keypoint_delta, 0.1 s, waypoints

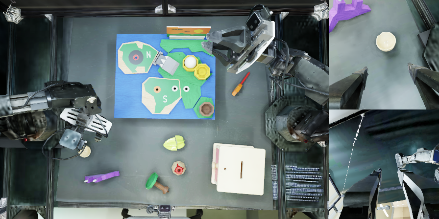R 86 483 175, -96 -16 23, -22 93 -28, 22. L -280 766 -49, -31 75 -58, -93 -11 35, 56. Camera 861, -2 100 5, 100 2 0

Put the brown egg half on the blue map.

R501501500498504499500496501 L492516486493497501501500498
